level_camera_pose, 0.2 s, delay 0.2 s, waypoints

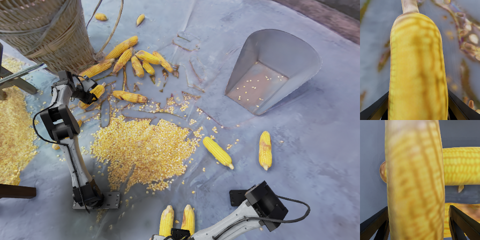R -5 855 -56, -18 98 5, 11 -3 99, 68. L -508 913 677, 21 86 46, 82 10 -56, 58. Camera 930, 1 87 50, 100 -1 0
R499714236482598505511497599068 L373728419521586546582510444058

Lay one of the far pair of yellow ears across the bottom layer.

R499708236482598506511496599068 L374722419521586547582511444017
